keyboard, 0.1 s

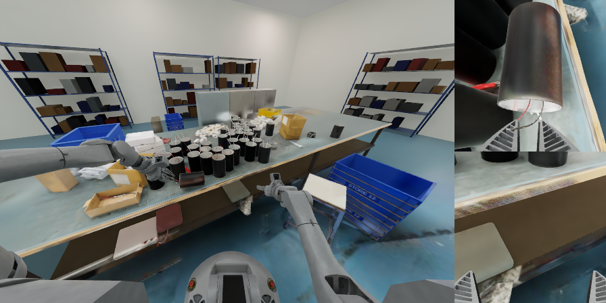R 268 643 625, 3 64 77, 100 -1 -3, 118. L -336 525 586, 28 83 48, 26 41 -87, 19. Base. Camera 640, 0 50 86, 100 0 0

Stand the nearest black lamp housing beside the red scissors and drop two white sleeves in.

L> d4 r3 s4 k1 q3 l3
